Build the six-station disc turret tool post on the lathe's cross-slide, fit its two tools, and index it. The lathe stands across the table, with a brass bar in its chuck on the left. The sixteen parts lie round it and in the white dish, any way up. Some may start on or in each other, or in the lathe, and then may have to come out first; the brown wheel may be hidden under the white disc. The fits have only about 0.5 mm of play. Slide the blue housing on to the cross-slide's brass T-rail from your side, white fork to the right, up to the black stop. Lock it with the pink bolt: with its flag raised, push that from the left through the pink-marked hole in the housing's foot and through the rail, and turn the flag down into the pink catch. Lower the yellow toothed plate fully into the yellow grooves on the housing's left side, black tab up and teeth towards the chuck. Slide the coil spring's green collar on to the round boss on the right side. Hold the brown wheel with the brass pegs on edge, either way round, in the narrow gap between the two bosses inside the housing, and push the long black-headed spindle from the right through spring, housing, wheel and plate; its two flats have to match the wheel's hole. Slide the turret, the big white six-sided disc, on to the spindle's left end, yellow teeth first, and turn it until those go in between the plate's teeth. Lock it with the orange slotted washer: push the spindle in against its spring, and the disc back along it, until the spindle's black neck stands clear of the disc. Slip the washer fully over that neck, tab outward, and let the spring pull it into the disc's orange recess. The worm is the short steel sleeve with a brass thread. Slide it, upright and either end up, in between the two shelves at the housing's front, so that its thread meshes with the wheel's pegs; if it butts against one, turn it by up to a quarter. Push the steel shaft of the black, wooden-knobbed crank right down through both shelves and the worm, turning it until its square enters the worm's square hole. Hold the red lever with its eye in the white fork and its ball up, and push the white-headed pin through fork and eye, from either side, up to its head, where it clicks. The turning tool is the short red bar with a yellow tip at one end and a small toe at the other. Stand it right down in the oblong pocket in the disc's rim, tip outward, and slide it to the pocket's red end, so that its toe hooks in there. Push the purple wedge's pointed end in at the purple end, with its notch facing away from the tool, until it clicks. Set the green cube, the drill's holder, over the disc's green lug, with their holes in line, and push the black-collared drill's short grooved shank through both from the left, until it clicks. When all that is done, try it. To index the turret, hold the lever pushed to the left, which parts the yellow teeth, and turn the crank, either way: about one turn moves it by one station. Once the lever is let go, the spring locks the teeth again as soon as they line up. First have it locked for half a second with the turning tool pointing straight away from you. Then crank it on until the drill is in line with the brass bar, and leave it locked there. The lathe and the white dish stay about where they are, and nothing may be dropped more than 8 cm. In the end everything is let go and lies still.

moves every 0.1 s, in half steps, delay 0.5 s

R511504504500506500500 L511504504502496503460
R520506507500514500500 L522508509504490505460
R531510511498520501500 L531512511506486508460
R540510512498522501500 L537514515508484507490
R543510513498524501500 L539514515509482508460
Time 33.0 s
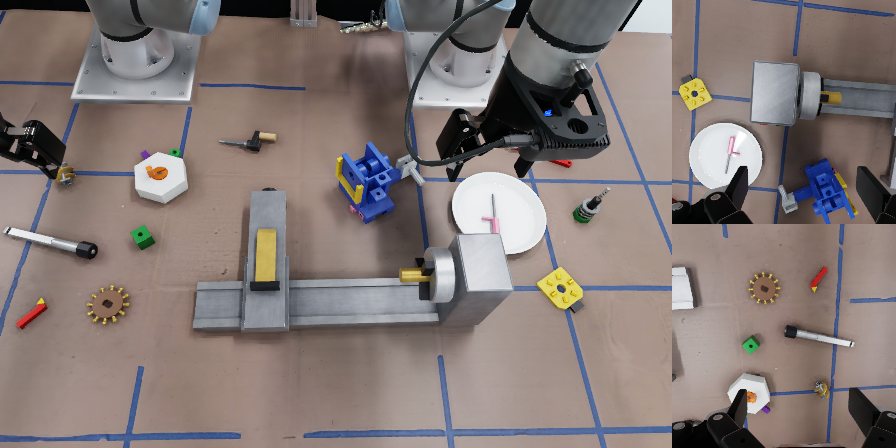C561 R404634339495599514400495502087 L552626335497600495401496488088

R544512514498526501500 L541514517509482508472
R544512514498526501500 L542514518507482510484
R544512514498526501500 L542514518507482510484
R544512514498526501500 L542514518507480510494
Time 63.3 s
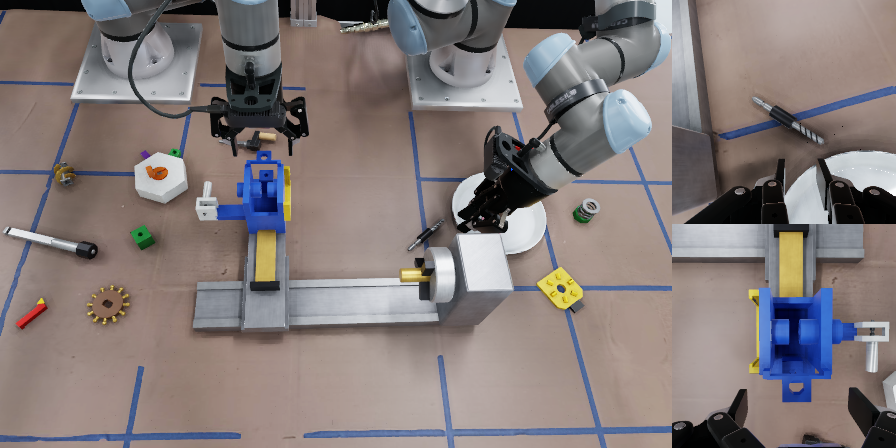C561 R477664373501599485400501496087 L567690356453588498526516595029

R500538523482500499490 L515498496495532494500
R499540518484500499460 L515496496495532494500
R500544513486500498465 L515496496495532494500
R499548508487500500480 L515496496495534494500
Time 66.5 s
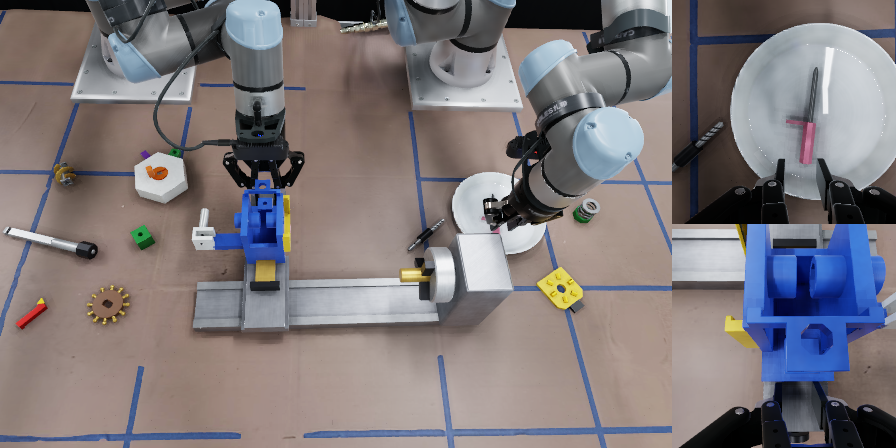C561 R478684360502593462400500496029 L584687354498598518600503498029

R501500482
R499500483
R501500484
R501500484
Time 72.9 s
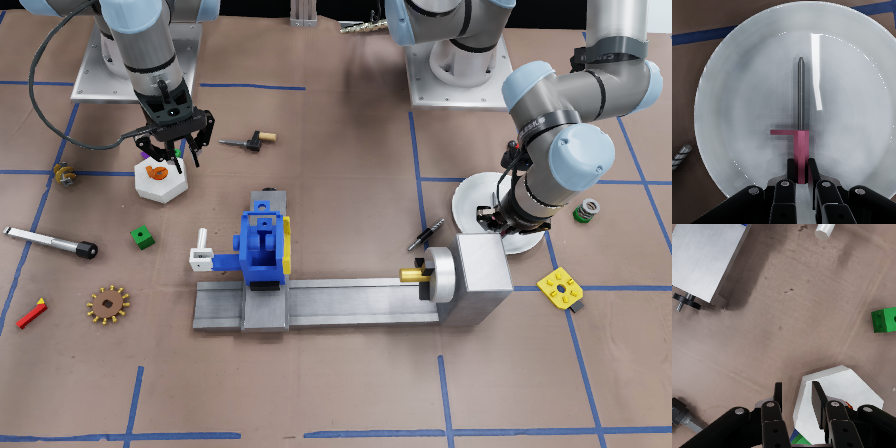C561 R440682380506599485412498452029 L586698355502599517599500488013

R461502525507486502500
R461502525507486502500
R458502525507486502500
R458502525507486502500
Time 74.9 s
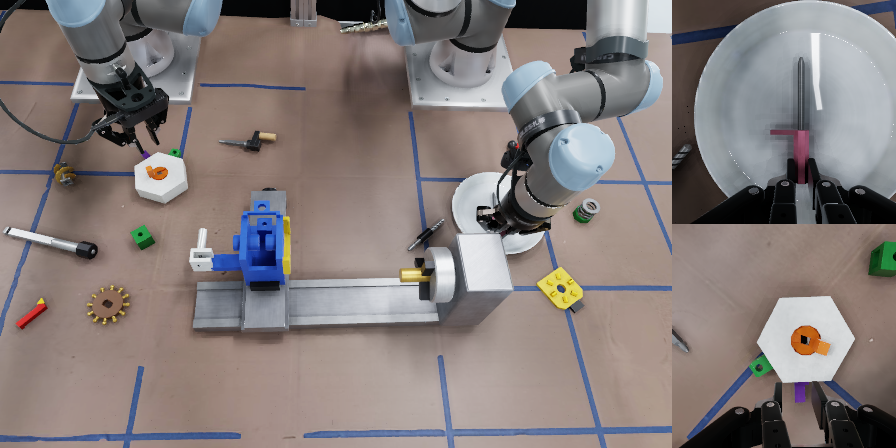C561 R420683391504600497425501434029 L586698355502599517599500488013

R490500507
R492500506503496500500
R492500506
R491500505
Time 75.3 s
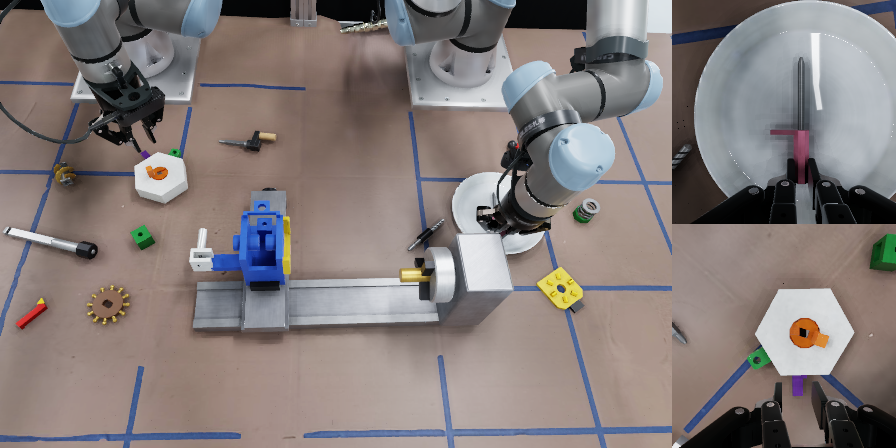C561 R418684392504600498426501432029 L586698355502599517599500488013

R491500505
R492500503
R492500503500498500500
R494500505
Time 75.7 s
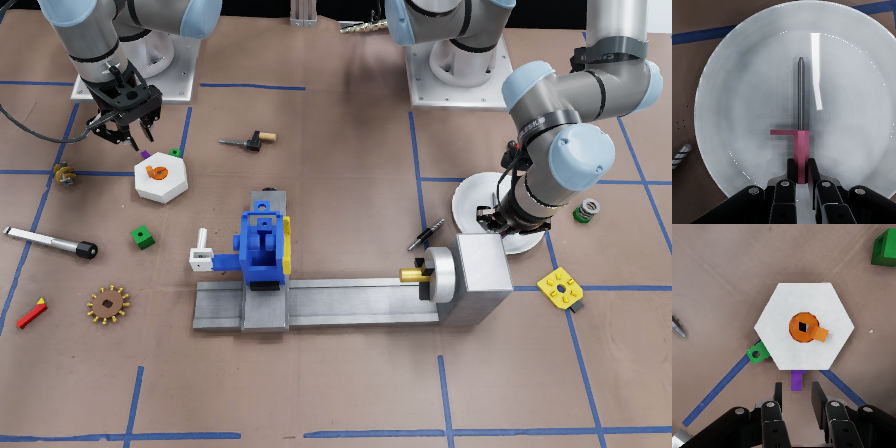C561 R417684393503600499427502431029 L586698355502599517599500488013

R492500506501496502500
R492500506
R492500506
R495500504
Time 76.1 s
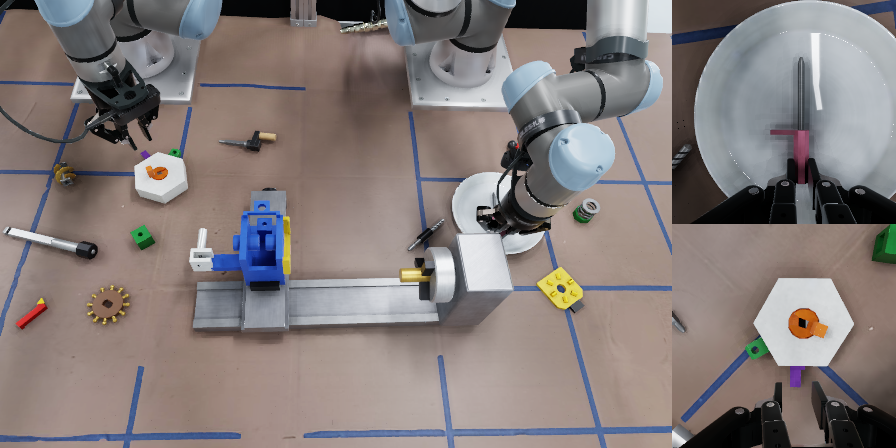C561 R416684394503600499428502431029 L586698355502599517599500488013

R497500502
hold
hold
hold
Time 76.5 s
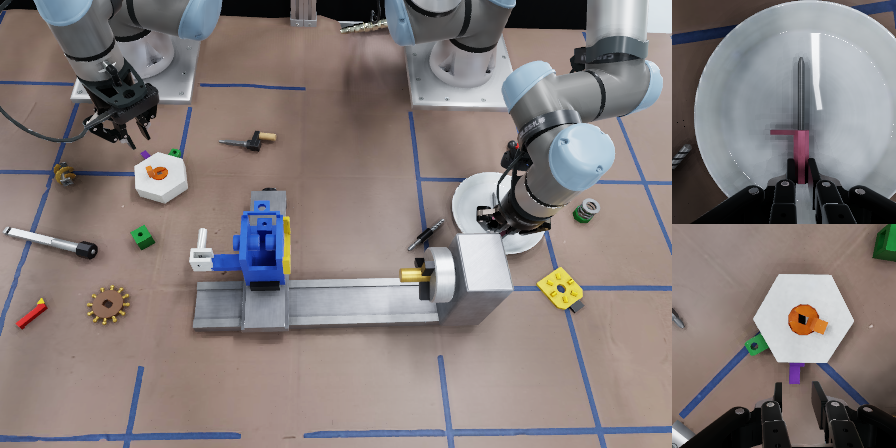C561 R415684394503600499429502430029 L586698355502599517599500488013

R500512500 L500488500
R500522500499504498500 L498476501
R500532500 L497464500
R500536500498506497500 L499458498
R502540499498504497500 L488458497498492501490
R502542499 L479462496497486502490
R502544499 L471464495495480504490
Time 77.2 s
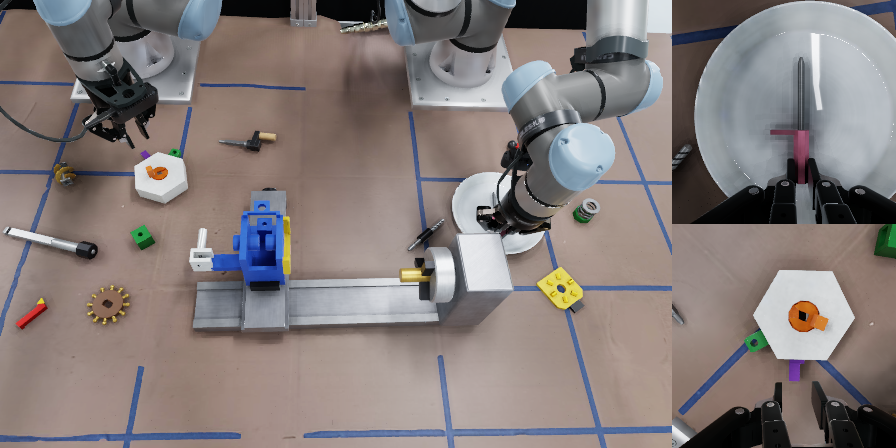C561 R415684395503600500429502430029 L585697355502599517599500488013

R502540499 L471470495495480504490
R502532499 L465476494496476505490
R502524499 L461484495495474506490
R502518499 L455488494495472506490
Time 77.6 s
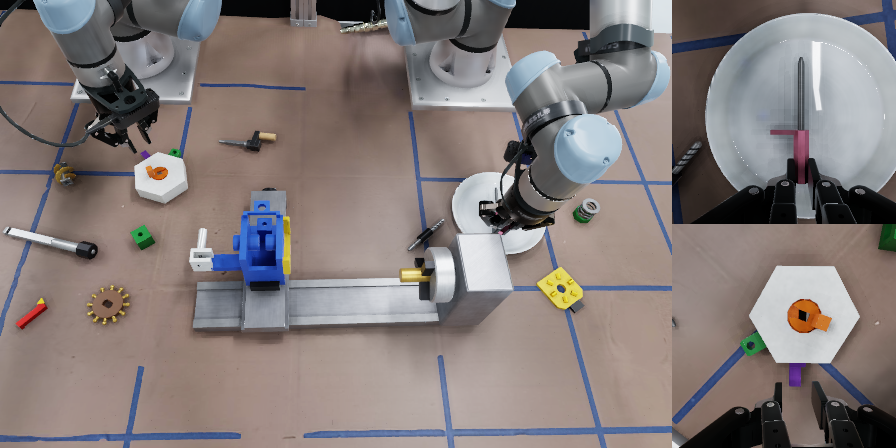C561 R415689395504600499428502431029 L585692355501599516599500489013

R502514499 L455492494495470506490
R502510499500502500470 L454494495495470506490
R502506499500502500470 L452496494493468508490
R502502499500502500470 L451496495493468508490
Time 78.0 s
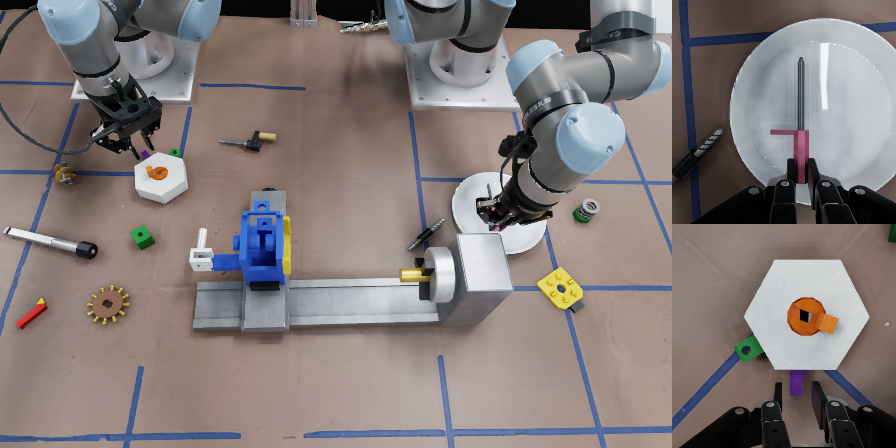C561 R415693395504600499428502431029 L581689355498599515600502498013

L452496494493470508490
R502500499500500500478 L451496495493470508490
R502500499500500500488 L451496495493468508490
R502500499500500500488 L451496495493468508490
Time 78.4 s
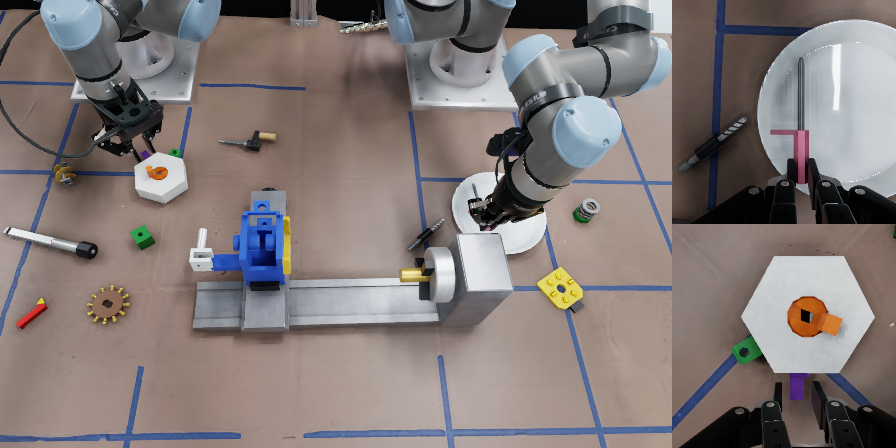C561 R415695394504600499427502431029 L576688354494599512599505511013

R502500499500500500488 L452496494495468506490
L451496495495468506490
L451496495495468506490
L451496495493468508490
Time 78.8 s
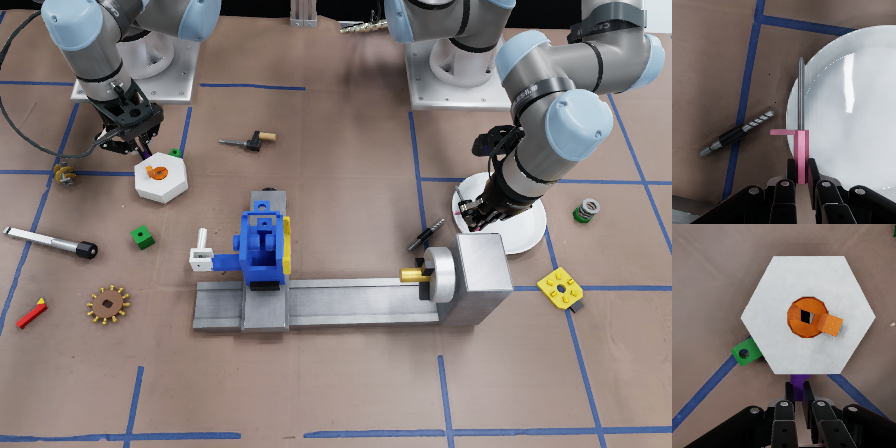C561 R415695395504600499427502432011 L570687353489599508597508523013

L452496494493470508490
L452496494493470508490
L452496494493470508490
L451496495495468509490
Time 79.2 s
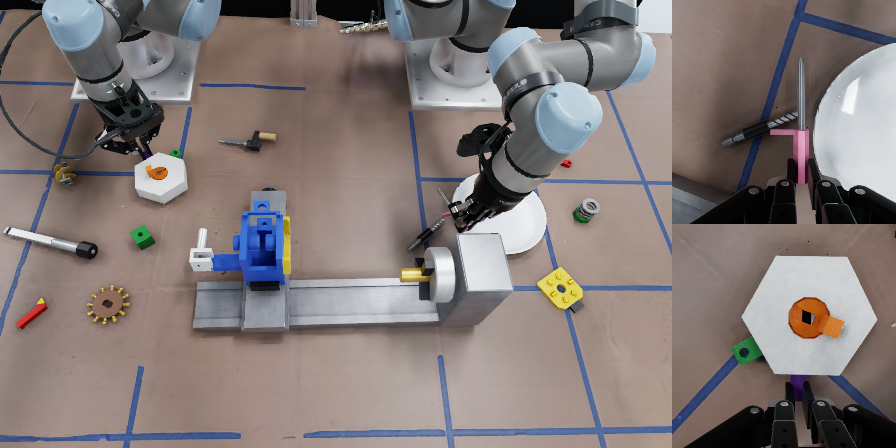C561 R415695394504600499427502432011 L564687352486599504593512536013

L452496494496470508490
L451496495496468508490
L451496495495468506490
L451496495493468508490
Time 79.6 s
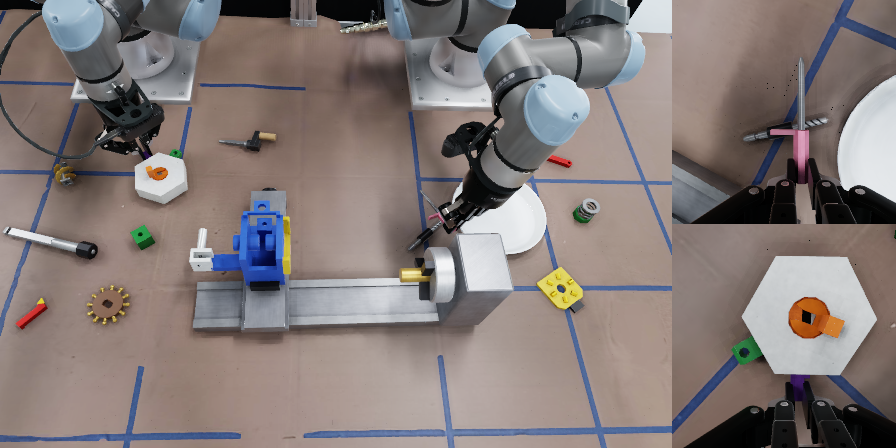C561 R415695394504600499427502432011 L559686352483598499587516547013

L452496494493470508490
L452496494493470508490
L452496494493468508490
L451496495495468506490
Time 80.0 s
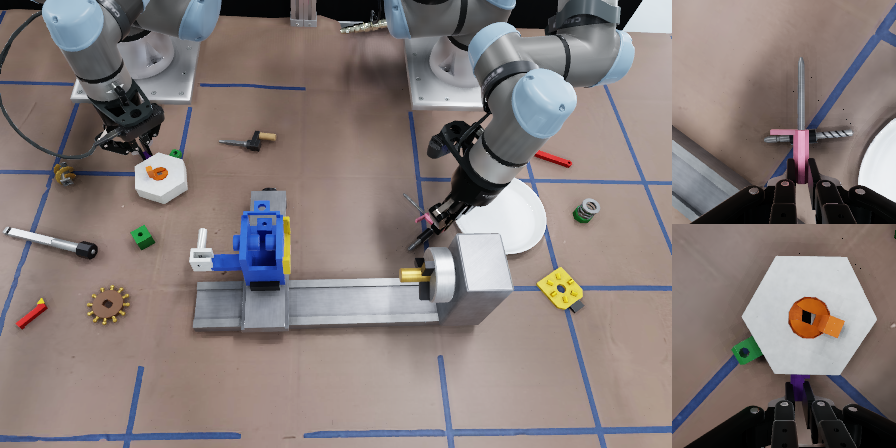C561 R415695394504600499427502432011 L553686351480598495579519558013

L452496494495468506490
L451496495495468506490
L451496495493468508490
L451498495493468508490
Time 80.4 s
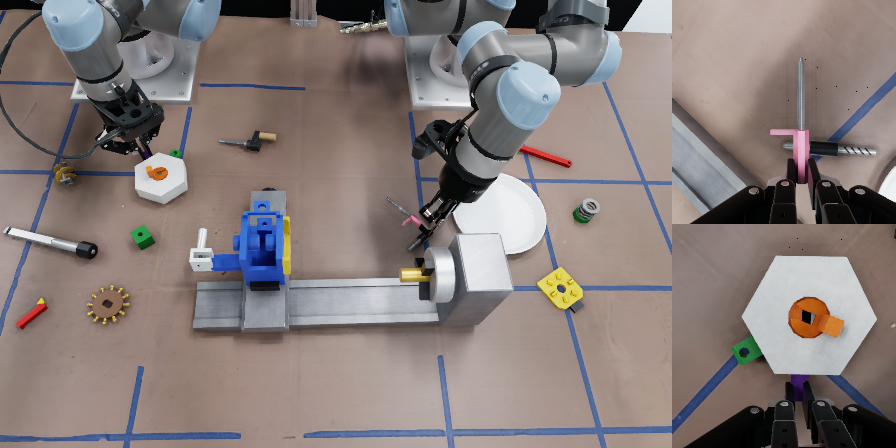C561 R415695394504600499427502432011 L547685350478597489570523567013

L454498495493470508490
L454498495496470508490
L454498495496470508490
L451498495496468508490
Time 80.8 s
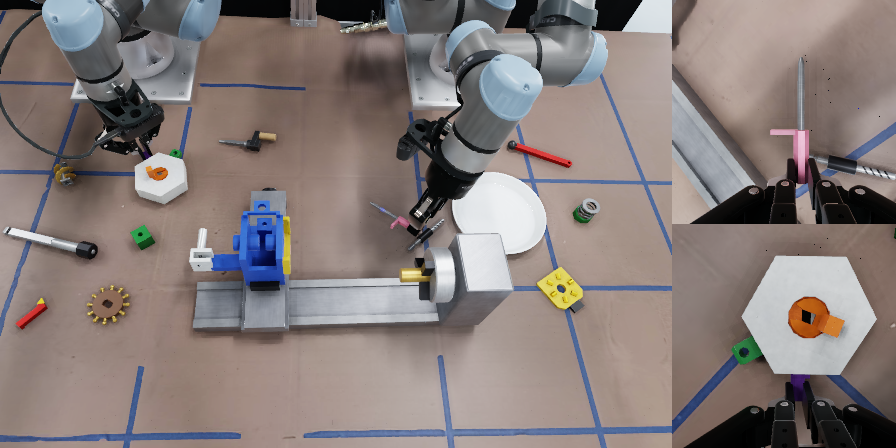C561 R415695394504600499427502432011 L542684349477596484560527575013

L454500495495470506490
L454500495495468506490
L454500495495468506490
L454498495493468508490
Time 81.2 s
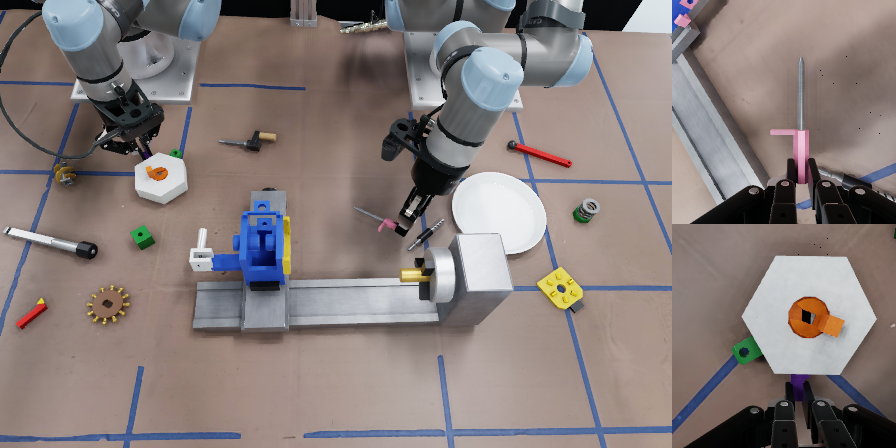C561 R415695394504600499427502432011 L536684348477595478549531582013

L454498495493468508490
L454498495493468508490
L454498495495470506490
L454498495495470506490
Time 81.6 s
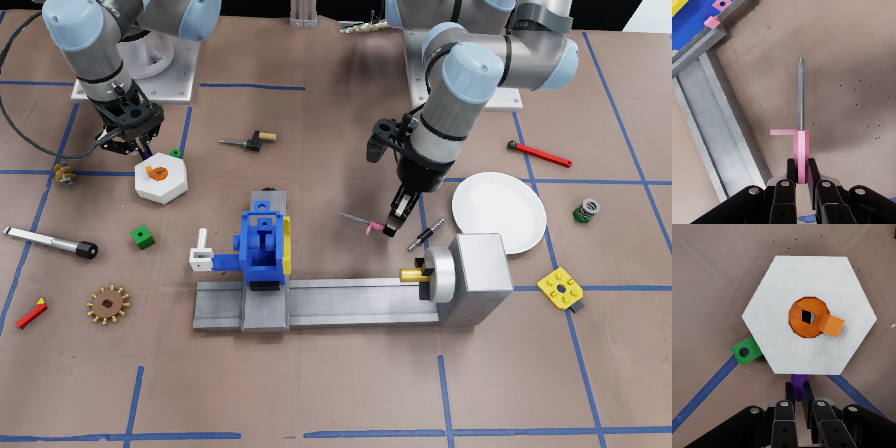C561 R415695394504600499427502432011 L530683348477594473537534587013

L456498496495472506490
L465498494496476505490
L468500494496478505490
L471500495496480505490
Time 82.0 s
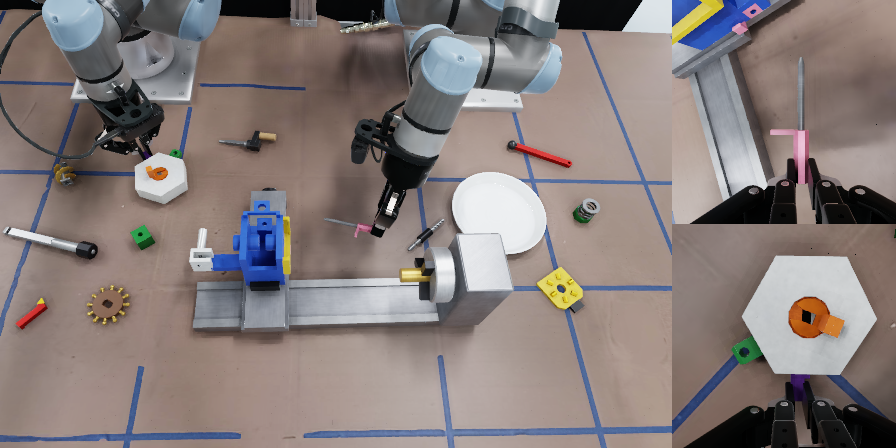C561 R415695394504600499427502432011 L525683347478592467524537590013

L472502496495482504490
L472502496495482504490
L475502497495484504490
L476502495495484504490
